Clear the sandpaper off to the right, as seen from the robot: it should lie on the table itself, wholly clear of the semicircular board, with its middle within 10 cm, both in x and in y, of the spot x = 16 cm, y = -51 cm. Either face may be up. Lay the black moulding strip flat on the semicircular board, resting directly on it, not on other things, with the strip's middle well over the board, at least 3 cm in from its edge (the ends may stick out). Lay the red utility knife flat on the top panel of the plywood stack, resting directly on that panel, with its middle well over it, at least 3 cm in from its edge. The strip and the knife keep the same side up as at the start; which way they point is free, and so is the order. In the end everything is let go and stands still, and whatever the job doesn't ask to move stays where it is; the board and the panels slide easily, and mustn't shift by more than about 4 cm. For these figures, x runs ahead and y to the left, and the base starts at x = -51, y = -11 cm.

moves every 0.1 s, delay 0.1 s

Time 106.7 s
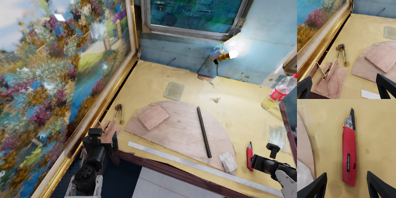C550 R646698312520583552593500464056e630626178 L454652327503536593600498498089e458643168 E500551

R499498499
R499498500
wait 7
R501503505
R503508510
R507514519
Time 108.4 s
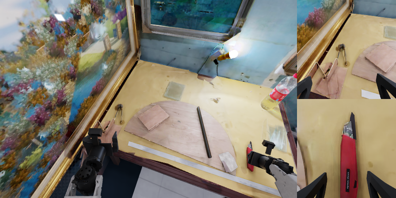C550 R648706319520583552593500464056e632627187 L454652327503536593600498498089e458643168 E500551

R503507509
R503504506
R502505504
R502507502
R501507502
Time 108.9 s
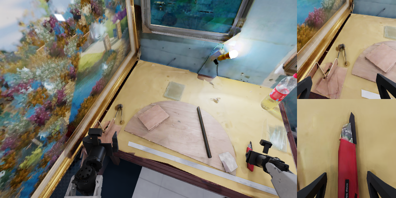C550 R650710322520583552593500464056e632629191 L454652327503536593600498498089e458643168 E500551

R502505503
R502505504
R501504504
R500502503
R500499502
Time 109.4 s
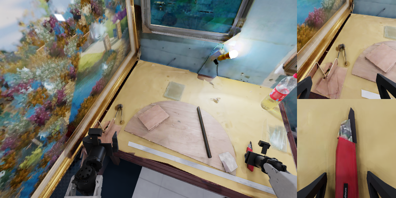C550 R650714322520583552593500464056e631630193 L454652327503536593600498498089e458643168 E500551

R501498502
R501498502
R501498501
hold
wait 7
R500499500500501500460
